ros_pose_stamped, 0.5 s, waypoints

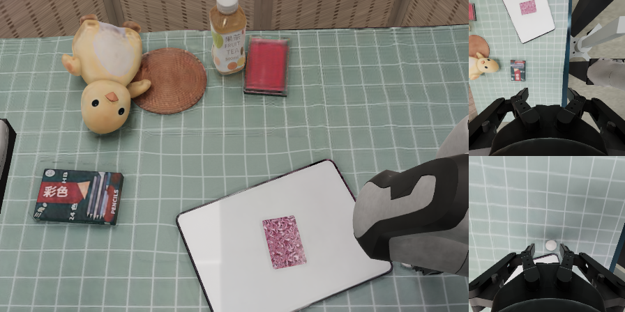R 417 -298 41, 0 0 -100, -100 -8 0, 56. L 327 255 310, 0 -1 -100, -100 -1 0, 85. Camera 103 -13 867, 50 0 -87, -1 -100 0
right_pose: {position: {x: 0.4173, y: -0.2977, z: 0.0414}, orientation: {x: 0.735, y: -0.678, z: -0.001, w: 0.001}}
right_gripper: {position: 0.0559}
left_pose: {position: {x: 0.3275, y: 0.2546, z: 0.3102}, orientation: {x: 0.711, y: -0.704, z: 0.006, w: 0.004}}
left_gripper: {position: 0.0849}

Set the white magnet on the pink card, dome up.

right_pose: {position: {x: 0.4077, y: -0.2951, z: 0.0268}, orientation: {x: 0.735, y: -0.678, z: -0.001, w: 0.001}}
right_gripper: {position: 0.0563}
